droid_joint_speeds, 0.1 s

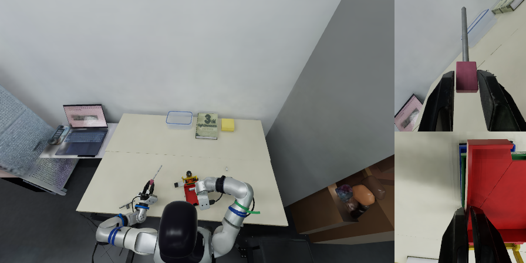R joints -127 -52 116 -23 -7 -22 49, 238 -55 128, 19 5 -98, -24 97 0, 2. L joints -23 82 -75 -6 -13 -25 64, 289 228 109, 98 -17 8, -5 -66 -75, 19. Camera -48 -63 1021, 62 3 -79, 2 -100 -2

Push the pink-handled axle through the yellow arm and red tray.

[0.00, 0.03, -0.01, 0.04, 0.01, -0.01, 0.00, 1.00, 0.11, 0.08, 0.21, 0.02, 0.61, 0.23, -0.09, 1.00]
